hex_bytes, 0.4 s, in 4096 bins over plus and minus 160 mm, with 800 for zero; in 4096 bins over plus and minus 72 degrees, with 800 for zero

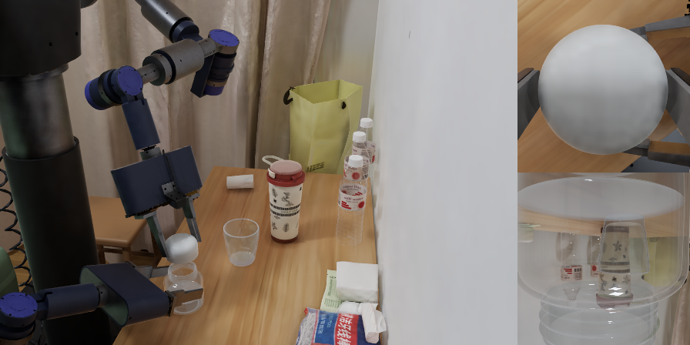R -151 624 793, 68 35 65, -70 1 72, 90. L -146 537 798, 29 91 -31, -73 0 -68, 63. Camera 680, 0 44 90, 100 0 0

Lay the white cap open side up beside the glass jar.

62A82377C7F96BE807000800800800800800800C22
